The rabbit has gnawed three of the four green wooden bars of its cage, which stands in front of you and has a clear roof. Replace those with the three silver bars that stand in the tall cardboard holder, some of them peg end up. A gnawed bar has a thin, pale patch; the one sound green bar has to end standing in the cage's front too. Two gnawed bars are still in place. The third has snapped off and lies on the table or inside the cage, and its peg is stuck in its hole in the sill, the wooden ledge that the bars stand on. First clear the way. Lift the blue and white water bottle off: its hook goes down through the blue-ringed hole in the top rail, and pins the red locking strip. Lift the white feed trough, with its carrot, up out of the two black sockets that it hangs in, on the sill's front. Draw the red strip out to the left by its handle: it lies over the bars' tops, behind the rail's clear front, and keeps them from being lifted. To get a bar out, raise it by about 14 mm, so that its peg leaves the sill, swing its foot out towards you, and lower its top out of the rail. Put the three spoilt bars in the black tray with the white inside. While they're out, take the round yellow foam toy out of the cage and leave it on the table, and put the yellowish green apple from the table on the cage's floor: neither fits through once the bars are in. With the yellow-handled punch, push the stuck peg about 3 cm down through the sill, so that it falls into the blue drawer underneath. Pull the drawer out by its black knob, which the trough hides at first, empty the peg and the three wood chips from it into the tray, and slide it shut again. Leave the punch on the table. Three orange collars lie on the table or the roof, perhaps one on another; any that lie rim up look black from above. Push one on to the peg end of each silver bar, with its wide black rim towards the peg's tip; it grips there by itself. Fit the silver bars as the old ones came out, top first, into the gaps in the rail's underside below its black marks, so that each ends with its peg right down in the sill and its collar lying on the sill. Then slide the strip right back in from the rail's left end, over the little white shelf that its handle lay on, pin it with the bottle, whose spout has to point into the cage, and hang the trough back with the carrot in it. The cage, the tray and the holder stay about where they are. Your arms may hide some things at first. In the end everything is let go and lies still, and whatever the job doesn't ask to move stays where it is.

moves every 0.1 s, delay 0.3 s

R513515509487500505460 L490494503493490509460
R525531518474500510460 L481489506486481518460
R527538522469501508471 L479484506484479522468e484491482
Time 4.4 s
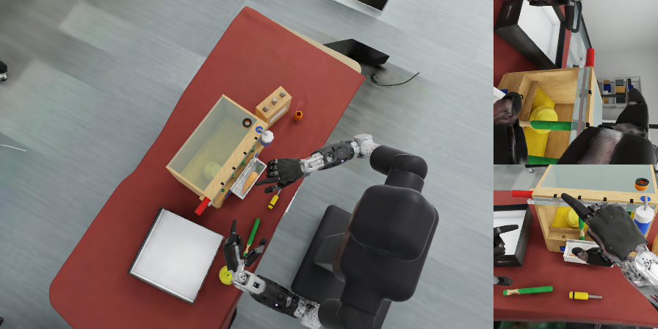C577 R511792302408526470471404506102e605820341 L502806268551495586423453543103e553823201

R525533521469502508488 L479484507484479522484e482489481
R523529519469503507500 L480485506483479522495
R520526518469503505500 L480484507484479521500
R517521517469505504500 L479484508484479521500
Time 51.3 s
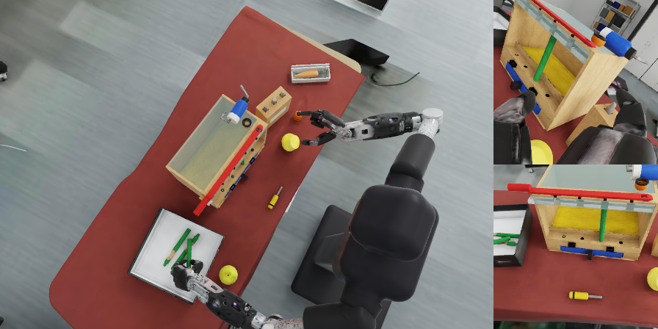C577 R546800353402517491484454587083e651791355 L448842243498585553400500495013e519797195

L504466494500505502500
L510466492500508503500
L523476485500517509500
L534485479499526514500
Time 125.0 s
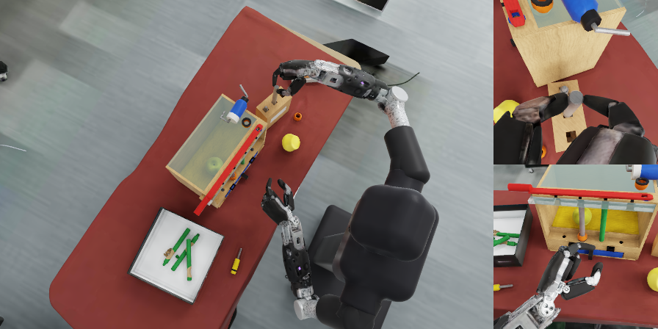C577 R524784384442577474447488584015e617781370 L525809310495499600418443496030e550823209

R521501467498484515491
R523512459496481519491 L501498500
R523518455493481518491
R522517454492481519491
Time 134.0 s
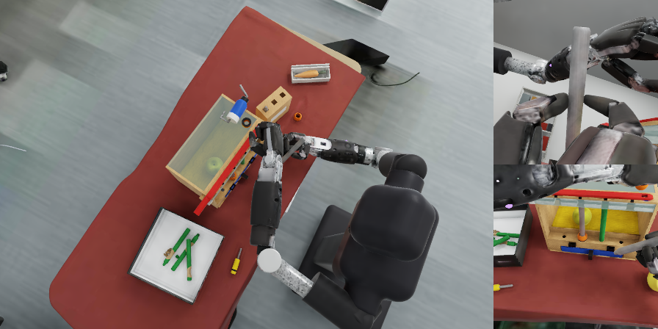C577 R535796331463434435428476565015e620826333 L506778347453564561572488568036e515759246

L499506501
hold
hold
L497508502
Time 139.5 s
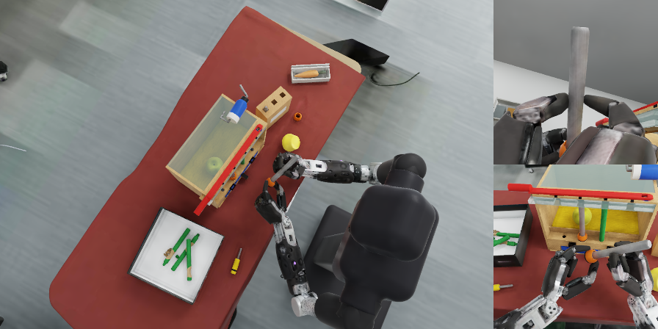C577 R529801317455427449435488575015e617831320 L519813309498475597432430480029e548823210

L500500500500500500532
L500500500500500500532
L500503488500500500519
L500506476500500500506e515504481
L495501467504503495500e517503475
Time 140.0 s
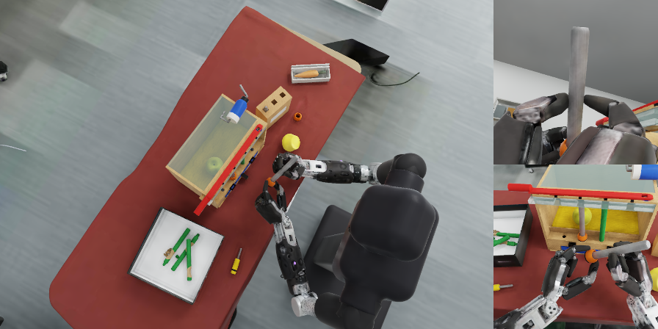C577 R529801317455427449435488575015e617831320 L520813309498474597432430480037e548823210

L490492462510507489500
R497506505500509490491 L484480462515511486500
R494513510501518479491e518502482 L481472465519514483500
R495515513501521476491 L480468466520515482500
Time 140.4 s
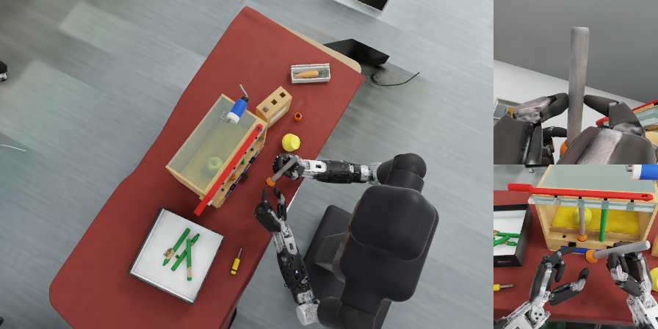C577 R529801317455427449435488575015e618831319 L519812299502468595427435479047e552823203

R495514513501521476491 L481468466520515481500
R495514512502520476491 L481468466520514482500e497494486
R495514512502520476491 L482468466520514482500e498495487
R495514512501521476491 L489482480512508490500
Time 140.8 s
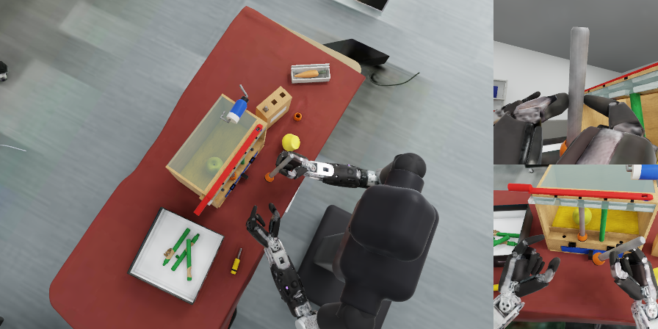C577 R526806321424446463455503589015e623831313 L512800284509441580409463483047e550821195

R495513511501521476491 L497497495
R494513511501520476491
R494513511502520477491
R491512512502520477491
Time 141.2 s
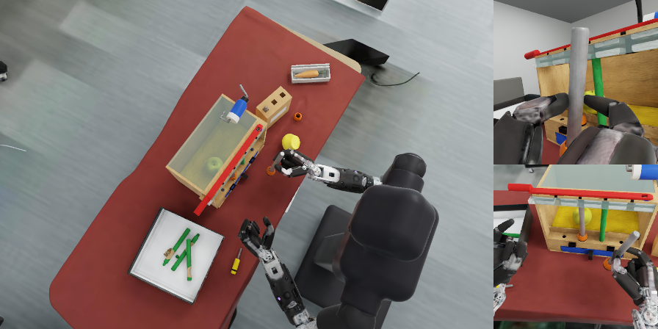C577 R524813326402480490488512599015e626831307 L507790274507423563402484492047e549819191

R489511513502520477491
R483507516501515483491
R477504518501511488491
R476501519501506494491e466497496
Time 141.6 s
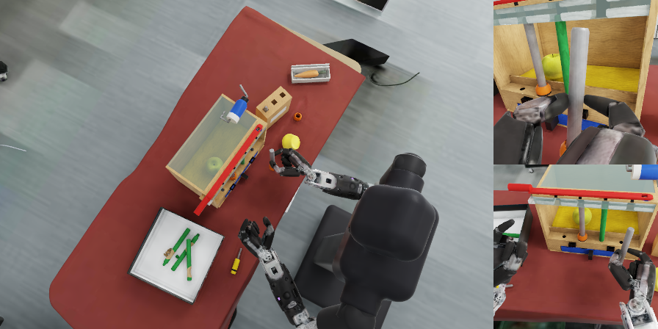C577 R521819332404517521522507597015e619832302 L506790274507423564402484492047e549819191

R476498517e471496499
R487499510
R496498503
hold
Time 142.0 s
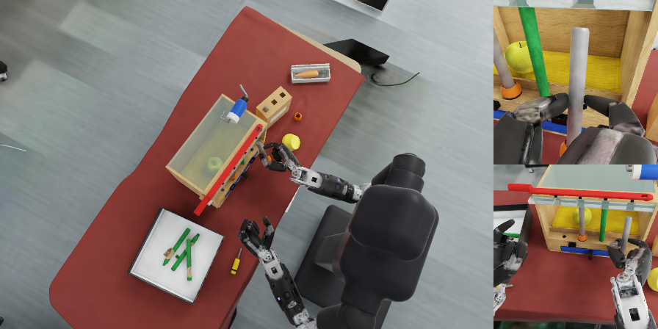C577 R512821339411530533535502594015e606831300 L506790274507423564402484492047e549819191

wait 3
R498495501501500501491
R497491501501500502491
R496489502502500503491
R496489502502501504491
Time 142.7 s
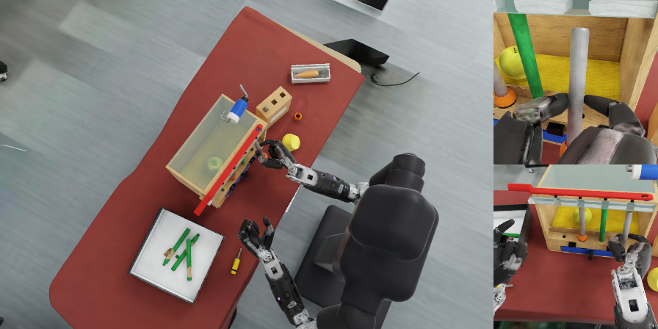C577 R509820341411530533536502593015e603831301 L506790274507423564402484492047e549819191

R495489503503501505491e494498496
R495490504504500506491e494498496
R495491504505500507491
R495493505507500508491
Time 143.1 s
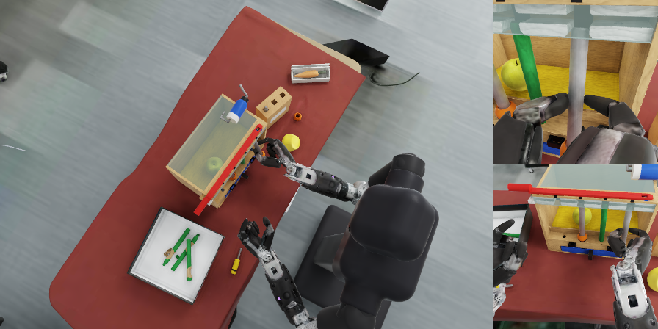C577 R508816341409525535536501593015e601831301 L506790274507423564402484492047e549819191

R494497506508500510491
R493500506509500511491
R496502504506500507491
R498504503502500503491
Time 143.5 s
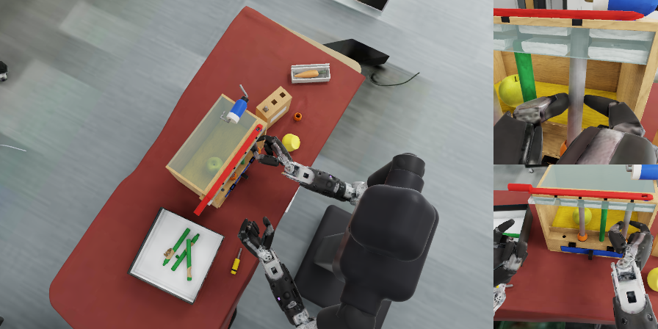C577 R505813343407511536536497593015e599830301 L506790274507423564402484492047e549819191

R499506502e498499494
R500507501e498499492
R501506500
R501504501
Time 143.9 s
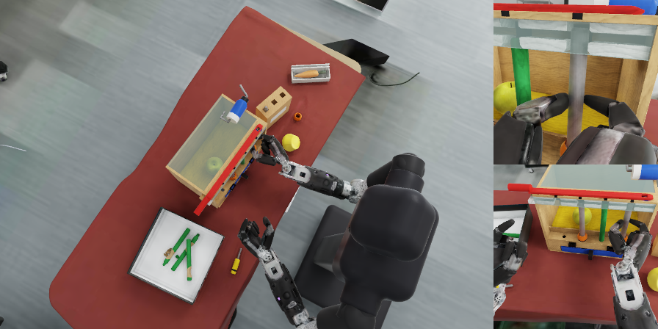C577 R503814344407499536536494593015e598830303 L506790274507423564402484492047e549819191

R501503501
R500503501
R500503501
R501503501
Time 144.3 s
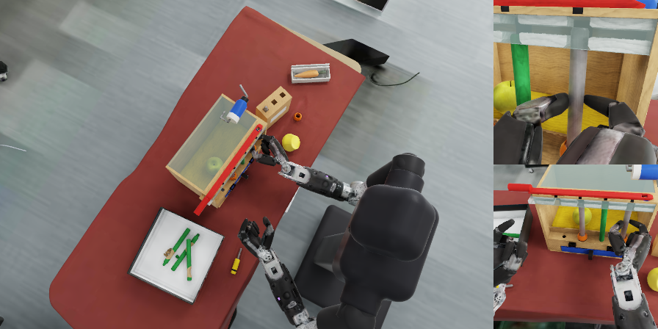C577 R503814344407498536536494593015e598830301 L506790274507423564402484492047e549819191

R501503501
R500503501
R500503501
R501503501
R501503501
R500503501
R501503501
R501506501
R501509501
R501512501
R501514501
R501509501
R501506501
R501506501
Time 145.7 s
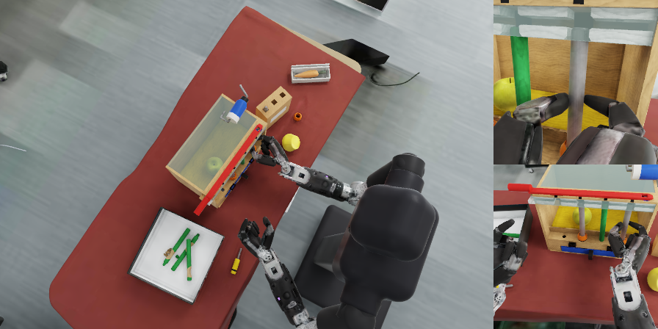C577 R503816344407498536536494593015e598830301 L506790274507423564402484492048e549819191

R501506501
R501506501
R501506501
R501506501
R501506501
R501506501
R501506501
R501506501
R501506501
R501506501
R501507501
R501508501
R501508501
R501508501
R501507501
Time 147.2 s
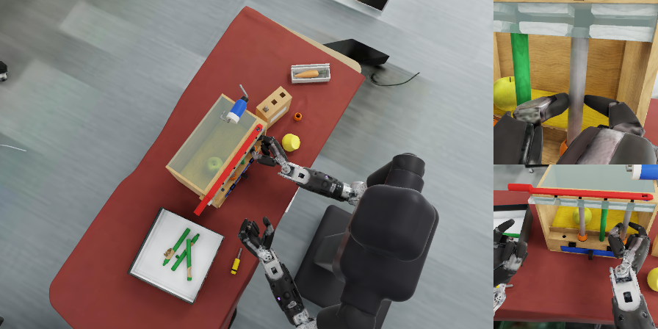C577 R503817344407497536536494593015e598830301 L506790274507423564402484492048e549819191

R501507501
R501508501
R501508501
R501507501
R501507501
R501508501
R501508501
R501507501
R501507501
R501508501
R500504500500500499529
R500500500500500500529
R511501496500500500516
R522500492500500500505
R532498492501494496500
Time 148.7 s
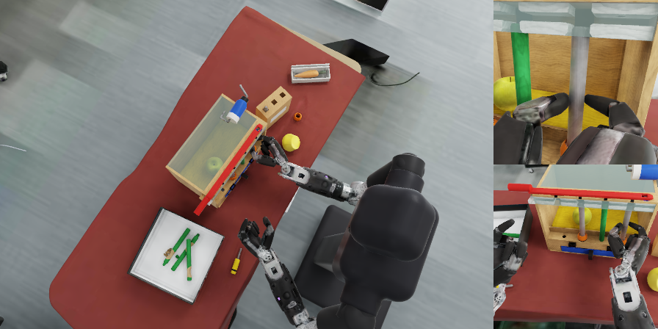C577 R503817344407497536536494593023e599830301 L506790274507423564402484492048e549819191

R537492493503489494500
R541482507507483490500
R541475517509477485500
R532472532510477482500
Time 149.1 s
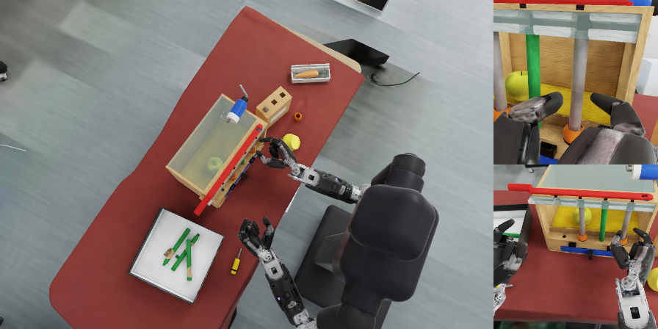C577 R513816341404500529529492595031e608831301 L506790274507423564402484492048e549819191

R521474542509479480500
R508477546510480478500e503472577
R500482545509481477500
R494486545508482477500
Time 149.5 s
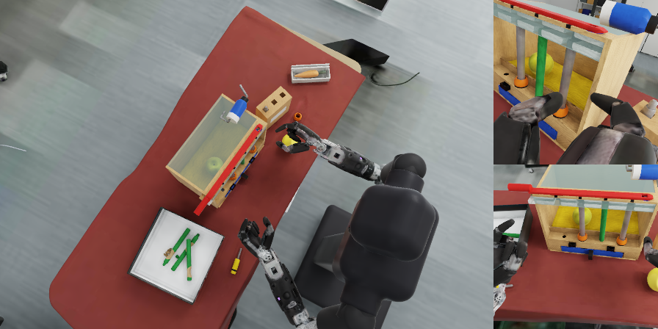C577 R527807350403522498493479598031e624829321 L506790274507423564402484492048e549819191

R491490544508482476500
R488494541507481476500
R485497539507481476500
R484509521505489485500e478462522
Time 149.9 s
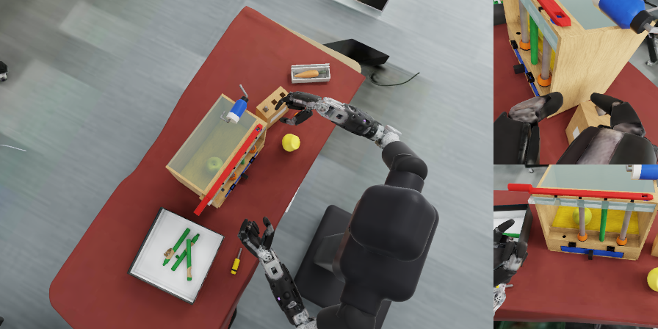C577 R527801368421556474456478587031e622813351 L506790274507423564402484492048e549819191

R484520503502497495500e488484508
R493517498
R498504499
hold
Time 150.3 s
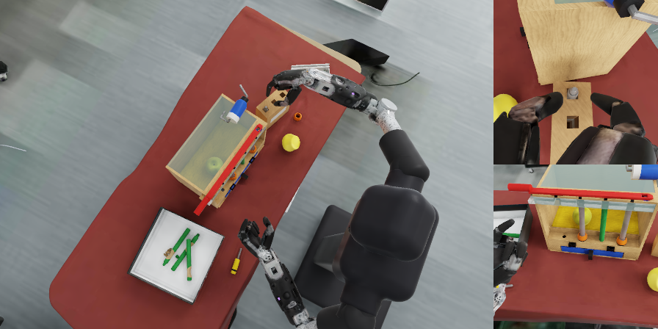C577 R521802380445576465434486574031e612795365 L506790274507423564402484492048e549819191

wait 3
R498505498
R496510496
R495513495
R495513496e499497501
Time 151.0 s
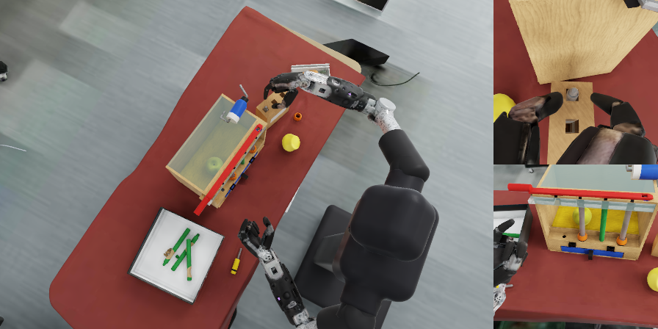C577 R519805379446576465434487574031e611795365 L506790274507423564402484492048e549819191

R495513496e499495502
R495512497
R497507497
R499502498
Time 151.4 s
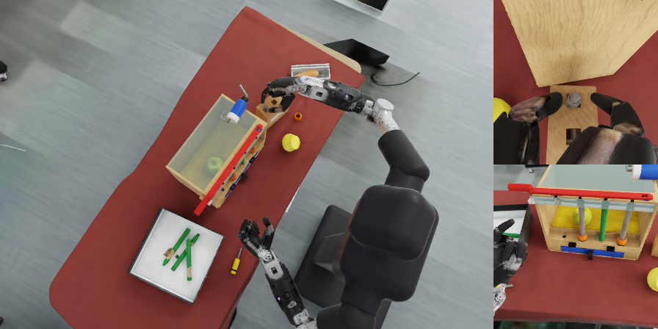C577 R517810377446576465434487574031e610795365 L506790274507423564402484492048e549819191

hold
hold
R500500500501500500466 L501499505508499498485
R500500500500500500466 L503498511516498496485
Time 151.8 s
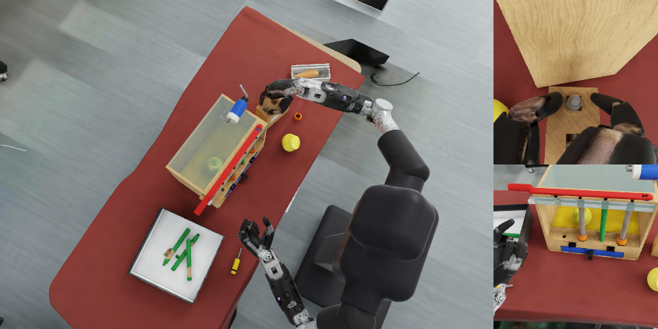C577 R516812376446576465434487574031e610795365 L506790274507423564402484492048e549819191

R500501500500500500494 L503491514511499497500
R500500500500500500495 L502485513503500499500
R500493500500500500495 L501489507
R500485500e501487506 L500496502e504502505
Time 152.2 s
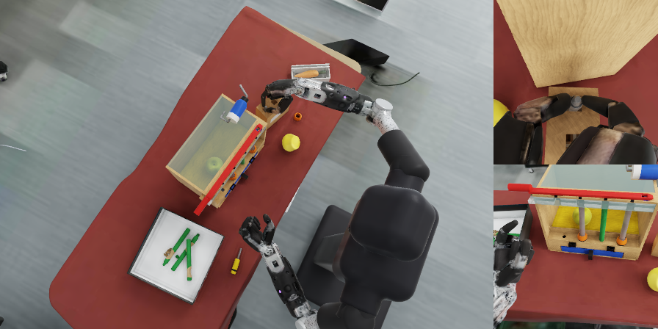C577 R516812376446577465434486573012e610795365 L507789277504416554401488488040e550821196

R500481501e502484507 Le505502503
R501481501
R501466500
R500450500
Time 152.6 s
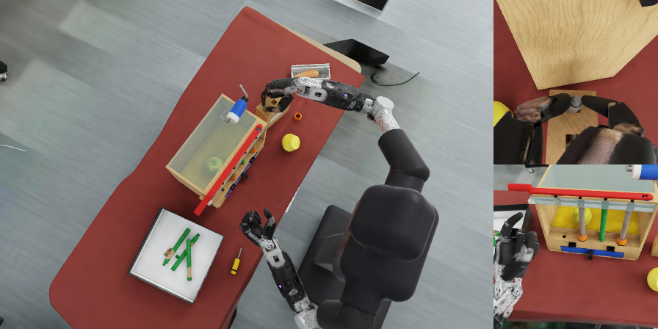C577 R516809376446576465434487574012e610792366 L507786279504415552401489488040e550822200

R499442501
R500444500e496466508
R500444500e496463507
R500444502
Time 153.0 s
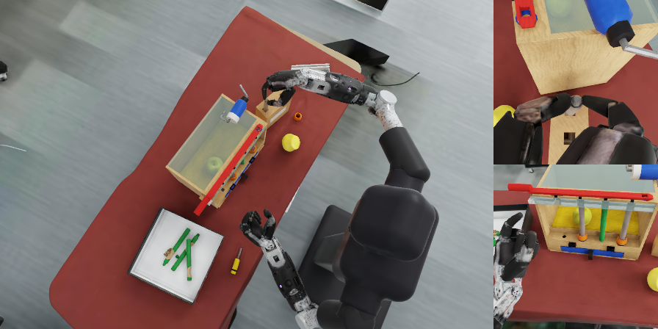C577 R516793376446577465433487574012e609785368 L507786279503415552401489488040e551822200

R513472485487498500495
R525500468473495501495
R525515460469494499495
R521515459468495499495e526516497
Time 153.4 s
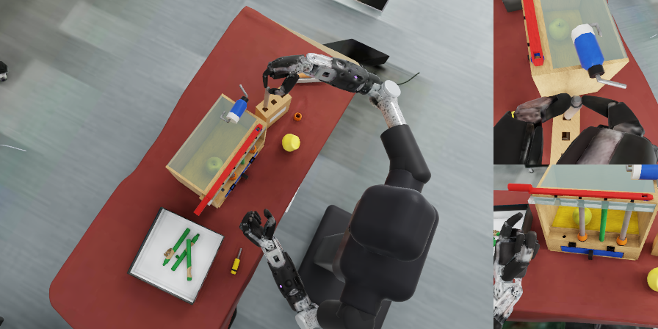C577 R517771375446575461433490573012e608774371 L507786279503415552401489488040e551822200

R514514456467495499495e518518496
R509513457469495498495
R502509454467495498495
R498507454467495498495
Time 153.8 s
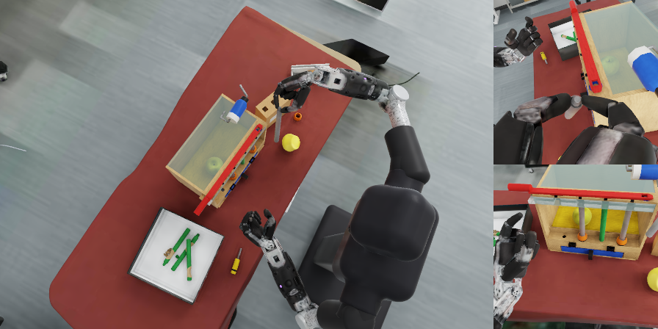C577 R526775358450548428427523565011e616782369 L507786279503415552401489488040e551822200

R493506455467495499495e488537481
R489506456466496498495e487534478
R486508456467496497495
R483508457467496498495
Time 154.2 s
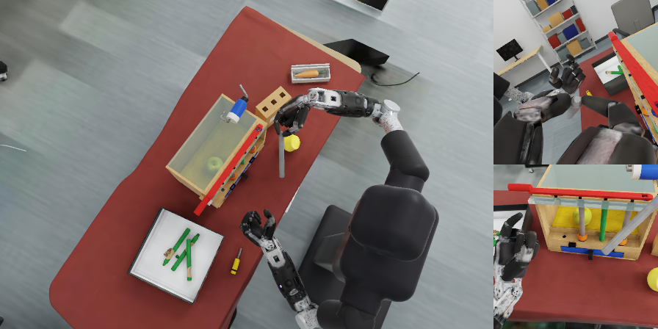C577 R526778338457508410424551541011e615798363 L507786279503415552401489488040e551822200

R480509459466497498495
R479511461466497497495e482526465
R478513463466497497495e483521464
R476515464467498497495
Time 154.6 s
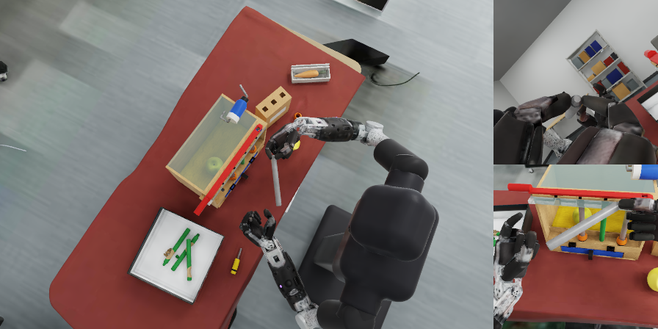C577 R519781320461465415425565508011e607814350 L507786279503415552401489488040e551822200

R475518465466498498495
R475521468466498498495
R486513482481499498495 Le504502502
R497504495495500499495 Le504502502
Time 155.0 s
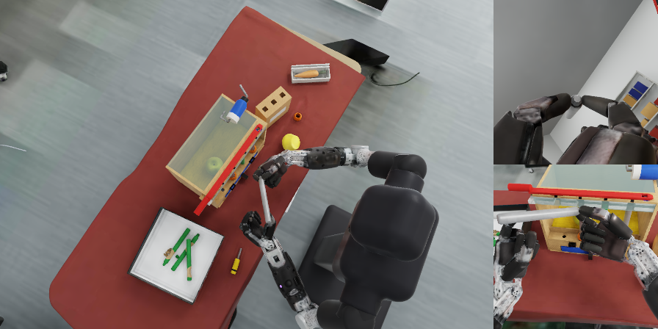C577 R509786305462429441427562472011e599824333 L507786279503415552401489488040e551823200

R500501501
hold
hold
L499492504501501499500
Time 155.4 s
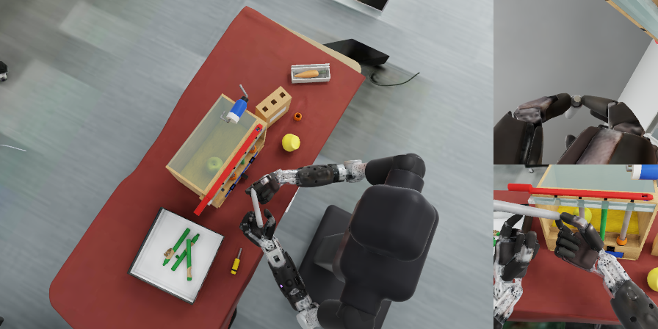C577 R504790298461418458428555458011e595827321 L507786279503415552401489488040e552823201

L499485507
L498481509503501499500
L498481509503501499500
L499488506
L500496501
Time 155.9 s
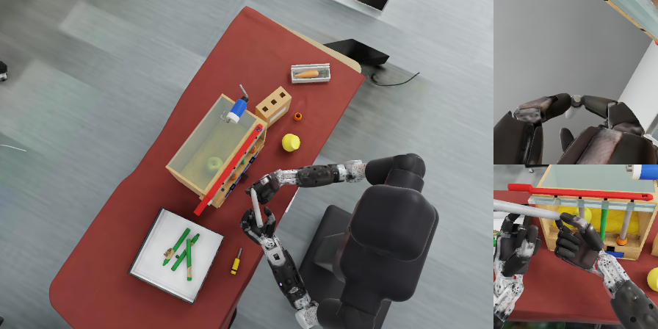C577 R504790298461418459428555458011e595827321 L507782281503414551401490489040e551823202

L499500500
hold
L499500500500500500462
L499500500500500500462
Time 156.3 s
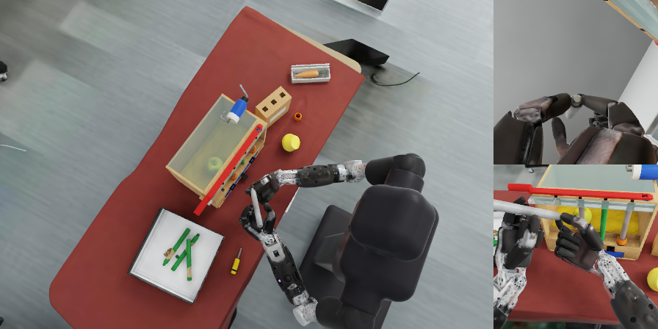C577 R504790298461418459428555457011e595827321 L507778283503413550401491490040e549823205

L499500500500500500492
L499500500500500500491
L499500500500500500491
hold
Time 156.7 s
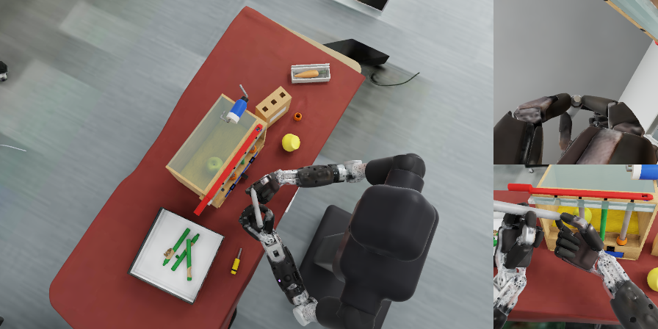C577 R504790298461417459428555458011e595827321 L506778283503413550401491490013e549823205

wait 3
R500501500500500500539
R500501501500500500539
R501508507500500500521
R503516513500500500506
R506522520504501498500
R510522524507501498500
R520519530518503496500
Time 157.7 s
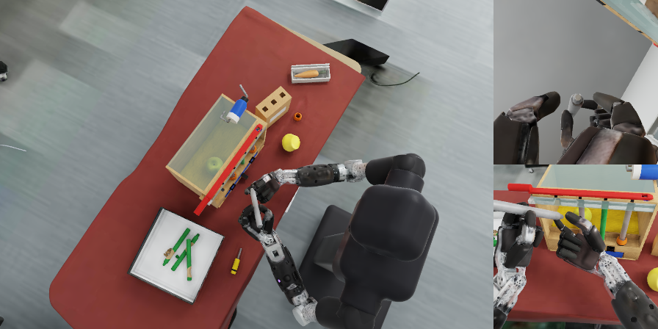C577 R505792300462417459428554457037e596827323 L506778283503413550401491490014e549823205

R529516534528505494500
R532514537532506494500
R531514537532506494500
R531514538531506494500
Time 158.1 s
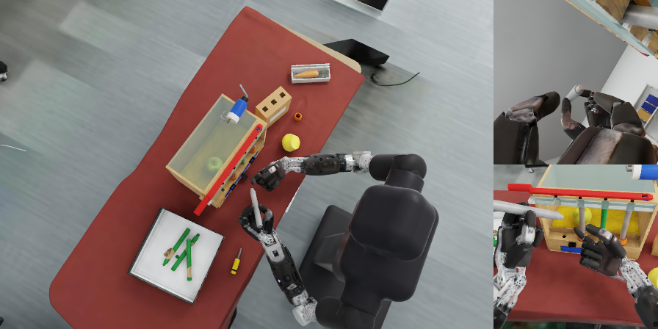C577 R511801311456429445430565471037e604825332 L506778283503413550401491490014e549823205

R530514539531507493500
R529514540531507492500
R528514540530506492500
R527515541530507492500e530470516
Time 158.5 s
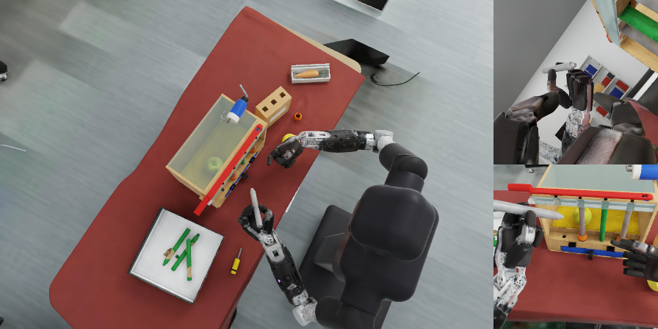C577 R524807327445465424436576511037e621816347 L506778283503413550401491490014e549823205

R526515541531507493500e528470512
R525516541530507492500
R523516542530507491500
R522516542530507491500
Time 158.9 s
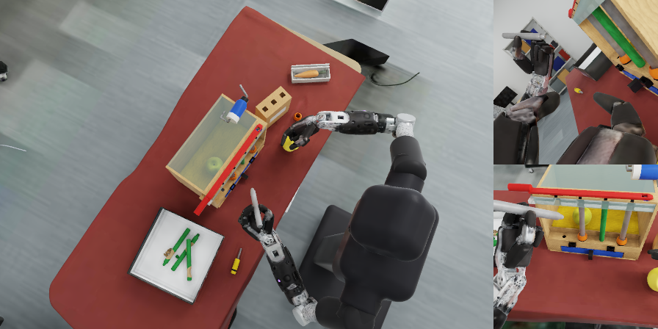C577 R536814344436507424448568551037e634803356 L506778283503413550401491490014e549823205

R520516542530507491500
R518518541530507490500
R517518542530507490500
R514521539528506490500
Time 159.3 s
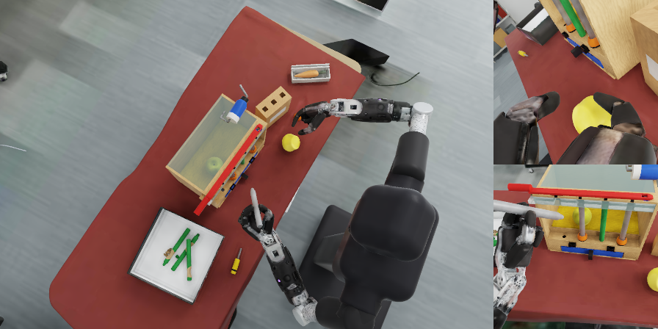C577 R546821362432547444462544582037e642791360 L506778283503413550401491490014e549823205

R511524537527506490500
R503526521516504494500
R497528506505501498500
R497517500
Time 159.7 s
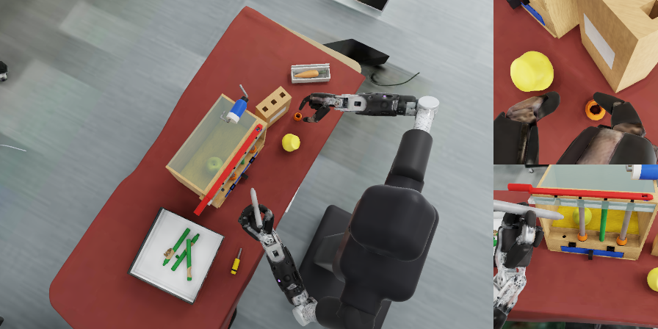C577 R552830379438575478476508597037e644784362 L506778283503413550401491490014e549823205

R498504500e499507498
R498499501e500505498
hold
hold
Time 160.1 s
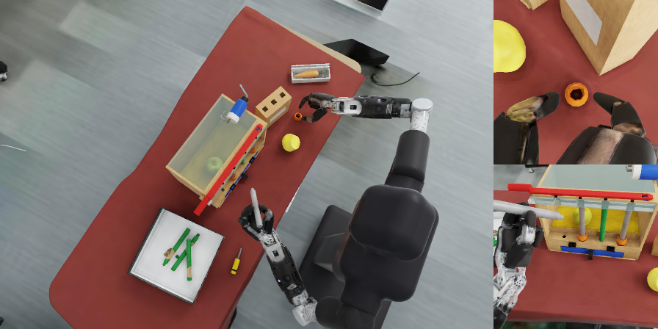C577 R553839382440579486478500597037e642788362 L506778283503413550401491490014e549823205

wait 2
R498508499
R495516498
R494517498
R494515499
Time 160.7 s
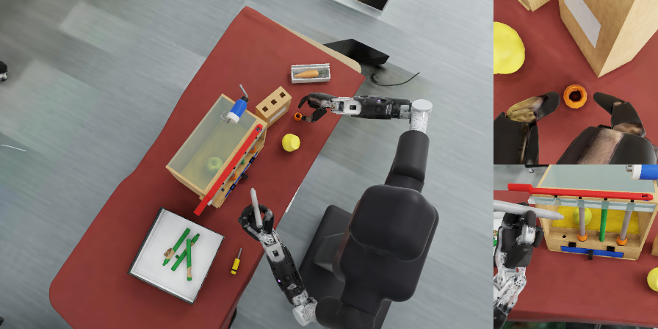C577 R552839383440579487478500598037e641790361 L506778283503413550401491490014e549823205

R495512499
R496509499
R497504500
R498501500
